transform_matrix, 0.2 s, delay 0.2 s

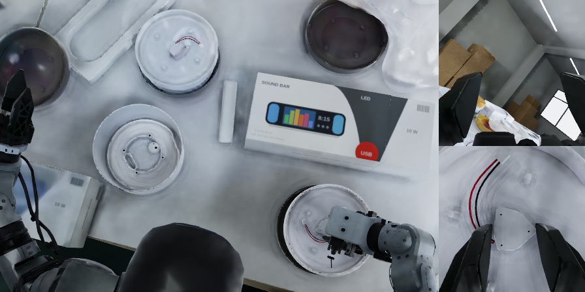R 204 -198 86, 3 55 -84, 100 -5 0, 36. L 251 351 281, 84 -15 53, -49 -62 61, 69. Camera 105 -11 978, 20 6 -98, 30 -96 0
right matrix: 0.044 0.999 0.028 0.204 0.834 -0.052 0.549 -0.198 0.550 0.000 -0.835 0.086; gripper: 0.036
left matrix: -0.235 -0.495 0.837 0.251 0.770 -0.620 -0.151 0.351 0.594 0.609 0.526 0.281; gripper: 0.069

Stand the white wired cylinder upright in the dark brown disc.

right matrix: 0.042 0.999 0.026 0.204 0.831 -0.049 0.554 -0.197 0.555 -0.001 -0.832 0.076; gripper: 0.024
left matrix: -0.234 -0.496 0.836 0.251 0.770 -0.620 -0.152 0.352 0.594 0.608 0.527 0.281; gripper: 0.070
